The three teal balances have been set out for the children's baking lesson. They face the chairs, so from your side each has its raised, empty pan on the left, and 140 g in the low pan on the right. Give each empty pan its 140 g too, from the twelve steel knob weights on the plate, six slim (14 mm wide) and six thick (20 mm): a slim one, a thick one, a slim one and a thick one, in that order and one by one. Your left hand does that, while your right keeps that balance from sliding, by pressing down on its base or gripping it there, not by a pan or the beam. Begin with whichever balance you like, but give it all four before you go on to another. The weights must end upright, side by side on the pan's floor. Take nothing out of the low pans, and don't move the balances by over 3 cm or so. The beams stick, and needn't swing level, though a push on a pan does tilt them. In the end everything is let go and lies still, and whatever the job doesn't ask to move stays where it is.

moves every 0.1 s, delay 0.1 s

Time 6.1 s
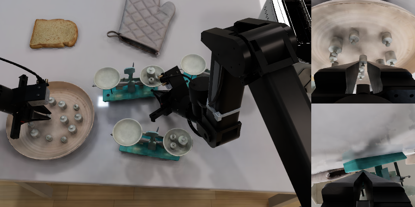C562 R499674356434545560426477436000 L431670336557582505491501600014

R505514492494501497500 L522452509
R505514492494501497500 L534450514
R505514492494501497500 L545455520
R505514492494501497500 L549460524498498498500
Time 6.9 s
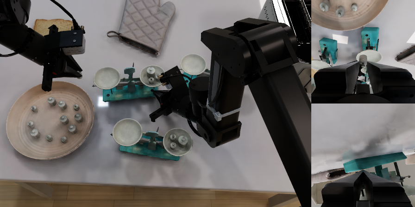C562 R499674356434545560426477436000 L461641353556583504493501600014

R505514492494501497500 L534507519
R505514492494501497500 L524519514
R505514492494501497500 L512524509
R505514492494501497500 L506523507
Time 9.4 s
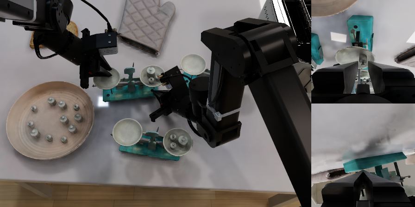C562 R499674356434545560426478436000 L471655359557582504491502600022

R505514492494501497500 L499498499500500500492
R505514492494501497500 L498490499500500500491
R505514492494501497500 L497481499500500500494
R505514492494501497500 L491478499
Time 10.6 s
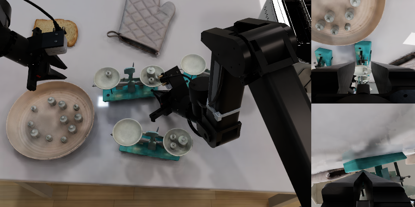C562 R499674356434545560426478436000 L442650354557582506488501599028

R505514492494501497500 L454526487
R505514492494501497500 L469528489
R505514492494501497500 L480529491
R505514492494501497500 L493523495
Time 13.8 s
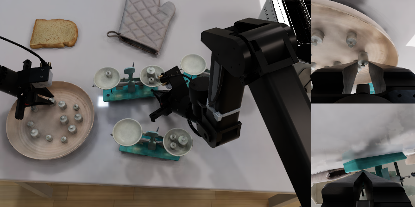C562 R499674356434545560426478436000 L430673348557582504491501600019

R505514492494501497500 L500500501500500500493
R505514492494501497500 L500500500500500500493
R505514492494501497500
R505514492494501497500
R505514492494501497500
R505514492494501497500
R505514492494501497500 L500492500
R505514492494501497500 L500484500
R505514492494501497500 L505468501
R505514492494501497500 L509456502
R505514492494501497500 L524449502
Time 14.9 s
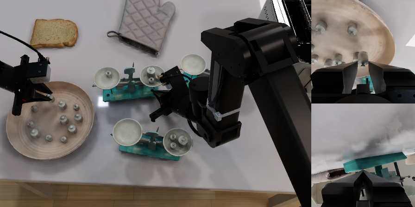C562 R499674356434545560426478436000 L431665349557582504491501600019

R505514492494501497500 L536448501
R505514492494501497500 L548453502
R505514492494501497500 L553458503
R505514492494501497500 L557467503
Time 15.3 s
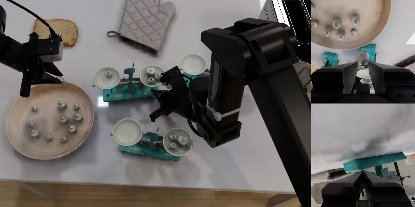C562 R499674356434545560426478436000 L445647350556583503493501600019

R505514492494501497500 L558473504
R505514492494501497500 L553485505
R505514492494501497500 L546493506
R505514492494501497500 L532506505
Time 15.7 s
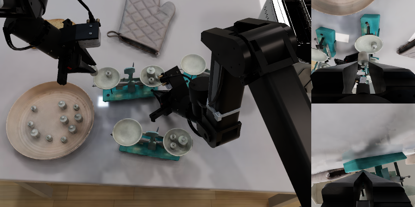C562 R499674356434545560426478436000 L469640352557582502493503600019

R505514492494501497500 L522515505
R505514492494501497500 L510522505
R505514492494501497500 L503523503
R505514492494501497500 L500517504
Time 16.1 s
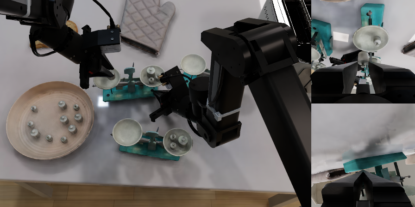C562 R499674356434545560426478436000 L474646352556583502492503600019

R505514492494501497500 L500513504
R505514492494501497500 L500509503
R505514492494501497500 L500507502
R505514492494501497500 L500505502
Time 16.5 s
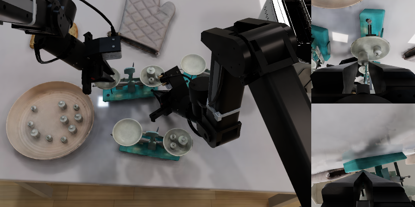C562 R499674356434545560426478436000 L474652353556583503491503600019

R505514492494501497500 L501504503
R505514492494501497500 L501502502
R505514492494501497500 L501500502
R505514492494501497500 L500499502
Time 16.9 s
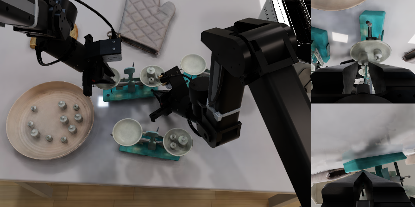C562 R499674356434545560426478436000 L474653353556583503491503600019

R505514492494501497500 L500499502
R505514492494501497500 L500499502
R505514492494501497500
R505514492494501497500
R505514492494501497500
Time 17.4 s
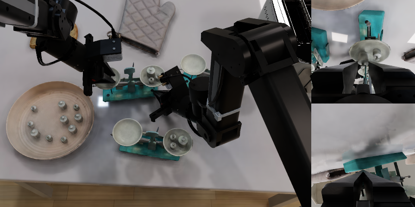C562 R499674356434545560426478436000 L474653353556583503491502600019

R505514492494501497500
R505514492494501497500 L500500501500500499514
R505514492494501497500 L500501500
R505514492494501497500 L500499500
R505514492494501497500 L501498500500500500492
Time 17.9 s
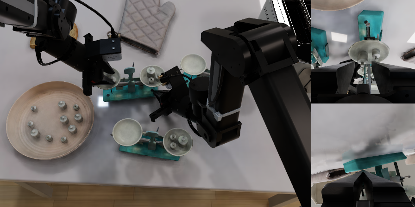C562 R499674356434545560426478436000 L474653353556582504491502600032

R505514491494501497500 L499489499500500500491
R505514492494501497500 L498481499500500500494
R505514492494501497500 L492479495
R505514492494501497500 L487483491
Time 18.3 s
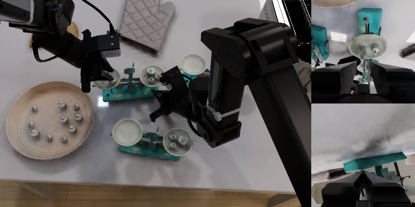C562 R499674356434545560426478436000 L473649353556582505490501600024

R505514492494501497500 L476491481
R505514492494501497500 L468497474
R505514492494501497500 L459505466
R505514492494501497500 L455509463
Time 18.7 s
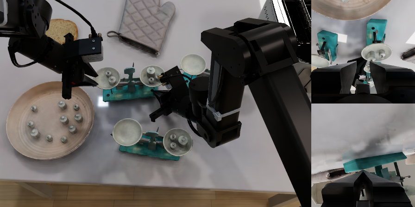C562 R499674356434545560426478436000 L463646346556583504489502599024

R505514492494501497500 L454515462
R505514492494501497500 L455519463502503499500
R505514492494501497500 L461524465502503499500
R505514492494501497500 L466529466502503499500
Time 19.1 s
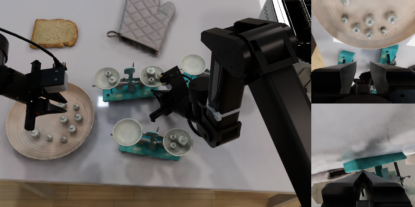C562 R499674356434545560426478436000 L445653330556582504489503599024

R505514492494501497500 L478531474501503499500
R505514492494501497500 L487530482
R505514492494501497500 L497524490
R505514492494501497500 L501518495
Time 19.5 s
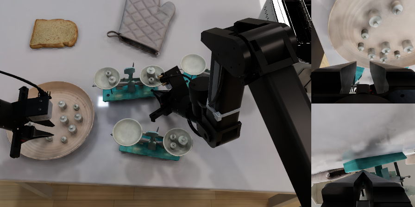C562 R499674356434545560426478436000 L438664321558582504490502599024

R505514492494501497500 L502509498
R505514492494501497500 L501503498
R505514492494501497500 L501501497
R505514492494501497500 L501500497
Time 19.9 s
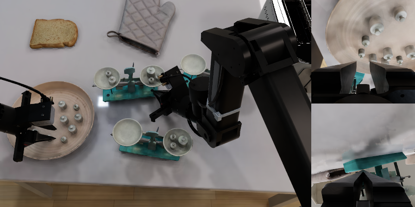C562 R499674356434545560426478436000 L438667321557582505491500600024

R505514492494501497500 L501500497
R505514492494501497500 L501500496
R505514492494501497500 L501500497
R505514492494501497500 L501500497
R505514492494501497500
R505514492494501497500
R505514492494501497500
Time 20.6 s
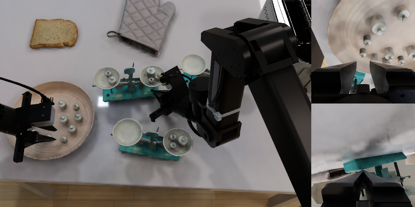C562 R499674356434545560426478436000 L438667320558582504491501600024

R505514492494501497500
R505514492494501497500
R505514492494501497500 L502504500
R505514492494501497500 L504508501
R505514492494501497500 L507513501
R505514492494501497500 L507515502
R505514492494501497500 L506513503
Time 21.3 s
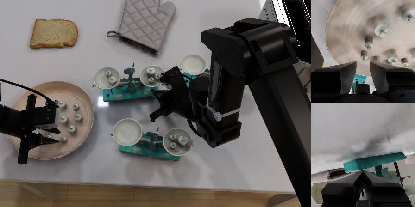C562 R499674356434545560426478436000 L441671320557582503492502600024

R505514492494501497500 L505510503
R505514492494501497500 L504506503
R505514492494501497500 L503504503
R505514492494501497500 L502503502
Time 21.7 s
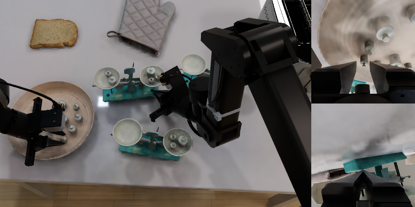C562 R499674356434545560426478436000 L442674320557582503492502600024

R505514492494501497500 L501502502
R505514492494501497500 L500500502501499500485
R505514492494501497500 L500499502501499500485
R505514492494501497500 L500499502501499500492
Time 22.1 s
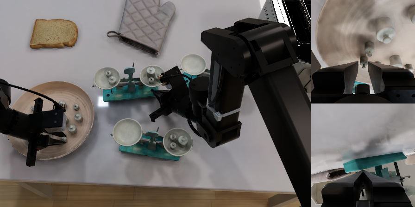C562 R499674356434545560426478436000 L442674320557582503492502600016

R505514492494501497500 L500499503501499500495
R505514492494501497500 L500499503501499500495
R505514492494501497500 L500499502501499500495
R505514492494501497500 L500499501500499499504
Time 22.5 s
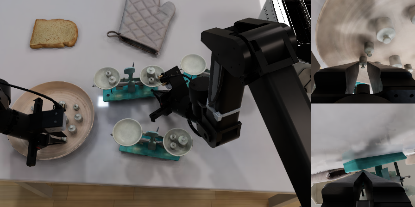C562 R499674356434545560426478436000 L442674320557582504491501600014

R505514492494501497500
R505514492494501497500
R505514492494501497500
R505514492494501497500
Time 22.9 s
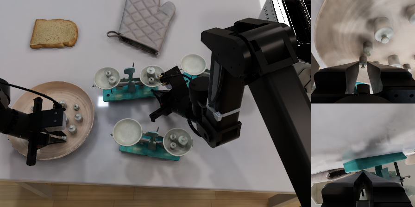C562 R499674356434545560426478436000 L442674321557582504491501600014

R505514492494501497500 L501492499
R505514492494501497500 L500484500
R505514492494501497500 L503470503
R505514492494501497500 L506461505
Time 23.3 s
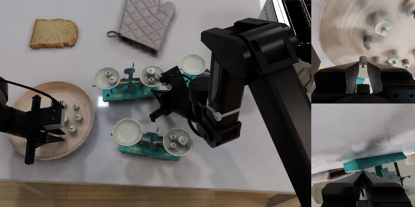C562 R499674356434545560426478436000 L442670321557582505490501600014

R505514492494501497500 L515453514
R505514492494501497500 L523450521
R505514492494501497500 L531453530
R505514492494501497500 L535458534
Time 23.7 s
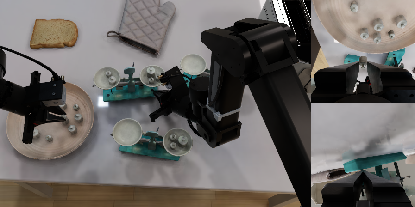C562 R499674356434545560426478436000 L448652329557582505492500600014

R505514492494501497500 L537469537
R505514492494501497500 L537475539
R505514492494501497500 L534488535
R505514492494501497500 L530499530
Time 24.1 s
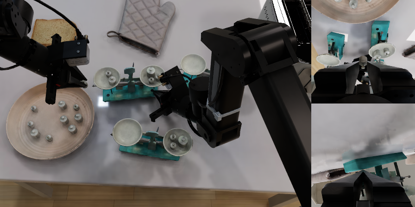C562 R499674356434545560426478436000 L462640344558582505492500600014

R505514492494501497500 L520513521
R505514492494501497500 L512521516
R505514492494501497500 L504525510
R505514492494501497500 L501524508
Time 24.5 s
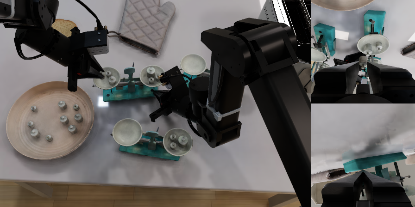C562 R499674356434545560426478436000 L469645350558581502491504600014

R505514492494501497500 L500520506502500502500
R505514492494501497500 L499517504
R505514492494501497500 L499513503
R505514492494501497500 L499511503
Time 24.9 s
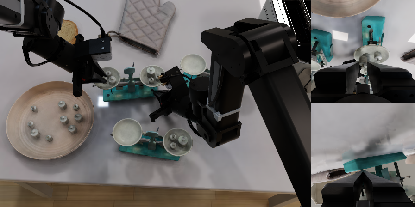C562 R499674356434545560426478436000 L469651351558582503491503600014

R505514492494501497500 L499509503
R505514492494501497500 L499508503
R505514492494501497500 L499506503
R505514492494501497500 L499504503
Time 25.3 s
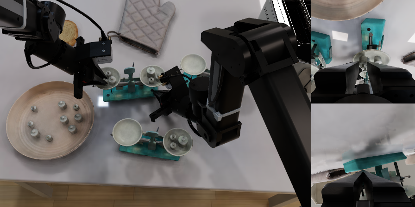C562 R499674356434545560426478436000 L469654351558582503491503600014

R505514492494501497500 L499503503
R505514492494501497500 L499503503
R505514492494501497500 L499503503
R505514492494501497500 L500502502
